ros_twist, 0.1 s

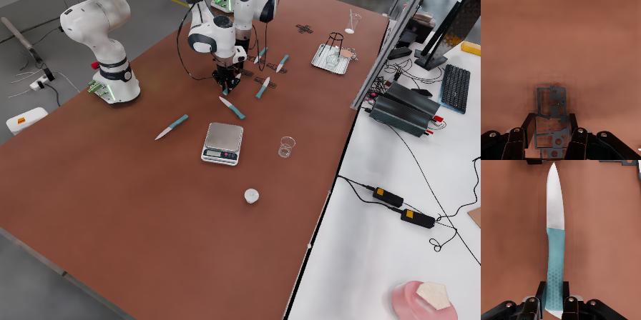R 401 -274 43, -1 18 -98, 100 4 -1, 22. L 362 -69 23, 0 -3 -100, -2 100 -3, 44. Camera 866 -1163 848, -21 55 -81, 88 46 8

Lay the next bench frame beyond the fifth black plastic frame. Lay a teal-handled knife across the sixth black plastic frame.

right_twist: {linear: {x: -0.003, y: 0.110, z: -0.015}, angular: {x: 0.00, y: 0.00, z: 0.00}}
right_gripper: {position: 0.000}
left_twist: {linear: {x: 0.009, y: 0.000, z: -0.027}, angular: {x: 0.00, y: 0.00, z: 0.00}}
left_gripper: {position: 0.005}
